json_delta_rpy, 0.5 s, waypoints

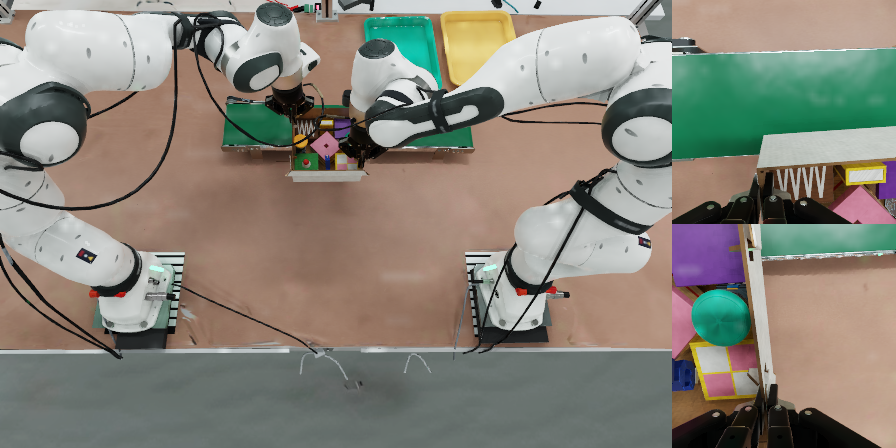R 274 -98 190, -16 1 -99, -5 -100 -1, 6. L 407 90 199, 2 -1 -100, -3 -100 1, 6. Camera -224 -12 1124, 33 -2 -95, -1 -100 1

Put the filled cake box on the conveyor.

{"right": {"position": {"x": 66.5, "y": -6.7, "z": 0.3}, "rotation": {"roll": -0.5, "pitch": 0.5, "yaw": 1.1}, "grip": 0.00}, "left": {"position": {"x": 72.5, "y": -13.0, "z": -9.4}, "rotation": {"roll": 0.5, "pitch": 1.0, "yaw": 0.0}, "grip": 0.00}}
